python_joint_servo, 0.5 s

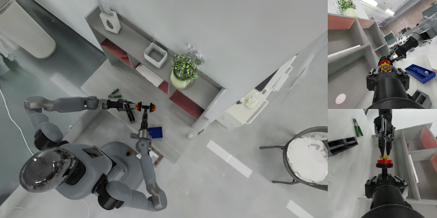R joints -53 51 -25 110 -50 -18 -5, 502 16 190, 79 57 -20, 22 3 97, 22. L joints 62 -26 16 -103 -20 -26 4, 455 86 204, 57 -82 -9, -75 -48 -45, 36. Camera 288 -314 1611, 20 15 -97, 62 -79 0
right.servo_j([-0.924, 0.899, -0.443, 1.913, -0.877, -0.319, -0.080])
right.gripper.move(0.022)
left.servo_j([1.076, -0.459, 0.281, -1.802, -0.356, -0.446, 0.078])
left.gripper.move(0.036)

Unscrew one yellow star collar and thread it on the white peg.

right.servo_j([-0.925, 0.899, -0.442, 1.914, -0.877, -0.318, -0.078])
right.gripper.move(0.000)
left.servo_j([1.135, -0.488, 0.197, -1.775, -1.472, -0.064, 0.471])
left.gripper.move(0.000)
